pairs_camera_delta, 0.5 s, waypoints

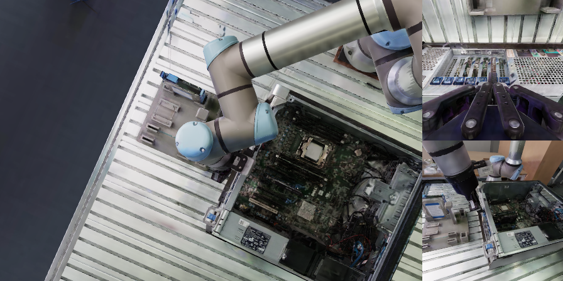R 61 54 1326, 30 19 93, 43 -90 4, 0. Camera 1494, 0 -4 -100

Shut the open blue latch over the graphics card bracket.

position x=+2 y=+2 z=+10 rotation rx=+0.0 ry=+0.2 rz=+0.0 grip=+1
